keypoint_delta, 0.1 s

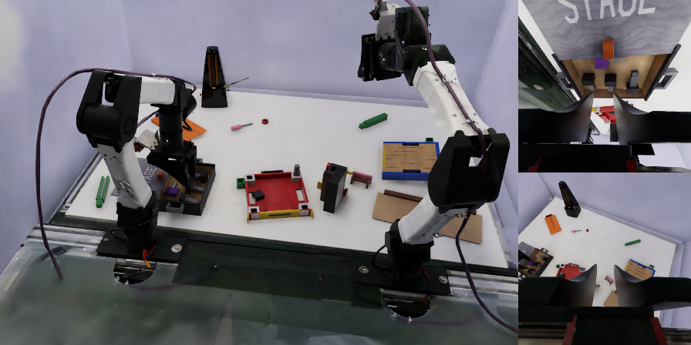R 260 517 1016, -27 37 89, 96 -1 29, 34. L -190 796 951, -6 100 -5, 24 7 97, 40. Camera 863, 0 63 77, 100 0 0

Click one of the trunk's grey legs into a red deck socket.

R500500500496500498504500501 L496499507510498507518505515
